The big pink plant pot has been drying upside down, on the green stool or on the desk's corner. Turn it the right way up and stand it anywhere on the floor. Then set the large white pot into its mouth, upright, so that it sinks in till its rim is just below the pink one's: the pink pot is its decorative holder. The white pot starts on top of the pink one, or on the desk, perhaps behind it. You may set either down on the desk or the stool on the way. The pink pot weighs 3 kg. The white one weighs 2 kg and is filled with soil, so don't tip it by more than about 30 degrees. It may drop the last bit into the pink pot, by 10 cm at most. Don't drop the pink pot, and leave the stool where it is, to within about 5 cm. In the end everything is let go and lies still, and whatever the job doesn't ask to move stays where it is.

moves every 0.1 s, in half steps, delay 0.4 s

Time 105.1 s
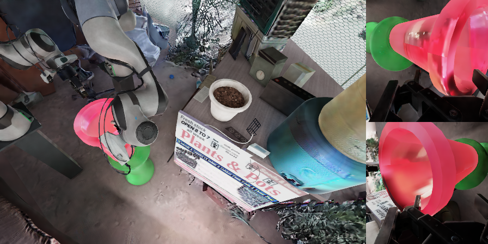C556 R393679400555569453450572548087e317536377 L446677349455579542439439550084e433571418

R507530471 L480528514
R512544458 L474540519
R514552454 L473546523
R511544464500504506500 L480538520
R514538473500504506500 L483532520
R518530482 L486528517
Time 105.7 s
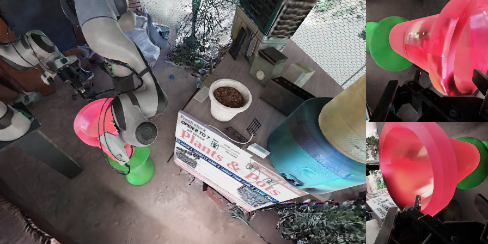C556 R394681399557568454450573547087e319537376 L446678350455579543439438550084e432571418

R524522488 L486526517
R521516490 L488520513
R519514492501502502493 L488516513
R519512492503502500493 L488514513
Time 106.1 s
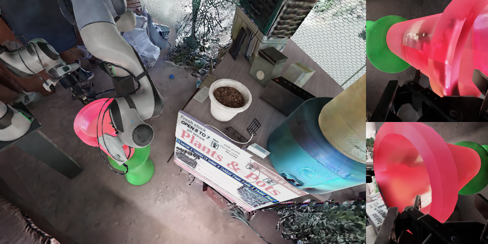C556 R395687393555569454449572547087e329538374 L443683352455578543439438549084e431571417

R519512492502502499493 L488516513
R519512489 L488516513
R519514489 L486516514
R516512491 L488512513
